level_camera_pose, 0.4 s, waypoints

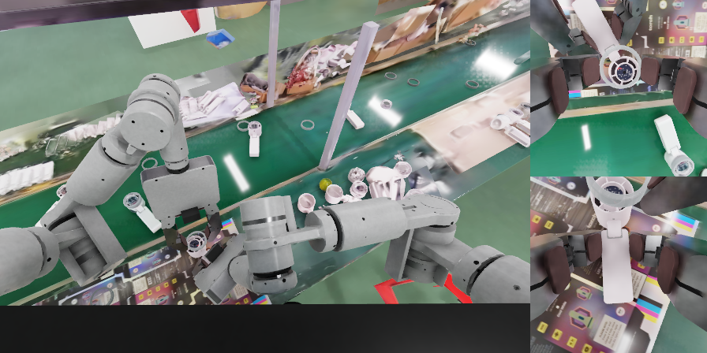R -174 758 239, -41 84 34, 66 1 75, 37. L -205 702 268, -5 98 -20, -92 -12 -38, 46. Base. Head 0 55. Camera 788, -1 82 58, 100 1 0
R456690310459584534566501575037 L449675317495598480408488462046 B500500500 E500500

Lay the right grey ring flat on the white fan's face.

R457690310459585534566501575036 L446677317494598480408487463045
